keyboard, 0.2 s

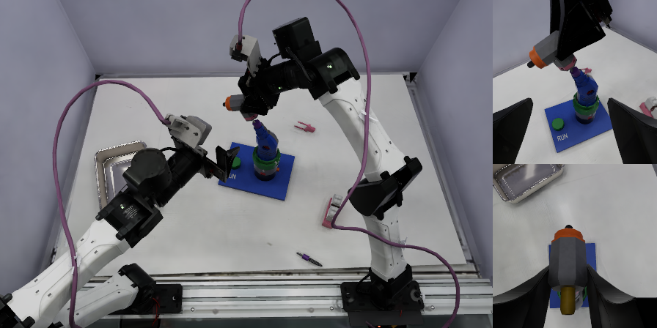R 1 647 539, -78 58 23, 28 0 96, 38. L -55 639 426, 60 0 80, 80 0 -60, 86. Camera 969, 0 87 50, 100 -1 0

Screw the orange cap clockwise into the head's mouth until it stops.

R> d3 f5 s1 x38
